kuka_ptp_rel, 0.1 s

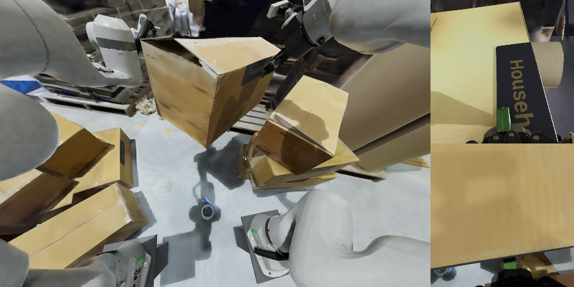R joints 44 -35 -38 -124 -10 124 -33, 520 -287 947, 43 26 -86, 67 -73 11, 0. L joints -10 24 -1 -85 -88 114 12, 718 -39 936, 20 -97 -16, 13 -14 98, 0. Camera 78 -4 1163, 54 -17 -82, -17 -98 9

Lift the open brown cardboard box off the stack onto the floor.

R: PTP_REL {A1 -0.02, A2 0.48, A3 0.35, A4 -1.63, A5 -0.16, A6 1.73, A7 0.72}
L: PTP_REL {A1 0.34, A2 0.18, A3 0.34, A4 -0.79, A5 0.72, A6 -0.17, A7 0.18}
L: GRIP(0.0)
